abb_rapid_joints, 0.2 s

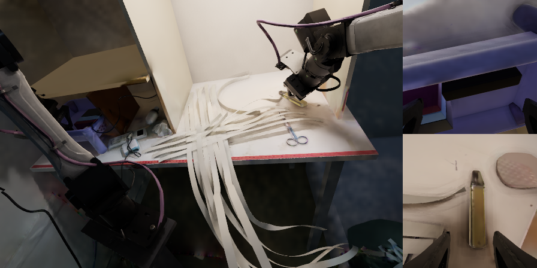R joints 40 148 127 -30 3 -18, 503 63 64, 52 36 -78, 76 -60 23, 40. L joints 74 110 87 -49 10 -118, 150 749 126, 26 24 -94, -20 96 19, 90. Camera -88 1 422, 61 47 -63, 44 -87 -23
T_ROB_R: MoveAbsJ [39.7,148.0,126.8,-29.7,3.3,-17.7], vmax, fine, tool0;
T_ROB_R: g_MoveTo 39.9;
T_ROB_L: MoveAbsJ [73.7,109.5,86.6,-49.0,10.2,-118.2], vmax, fine, tool0;
T_ROB_L: g_MoveTo 89.6;

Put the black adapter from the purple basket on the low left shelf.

T_ROB_R: MoveAbsJ [39.0,151.9,131.8,-30.1,2.9,-15.1], vmax, fine, tool0;
T_ROB_R: g_MoveTo 39.8;
T_ROB_L: MoveAbsJ [74.0,110.3,83.6,-45.1,10.3,-117.9], vmax, fine, tool0;
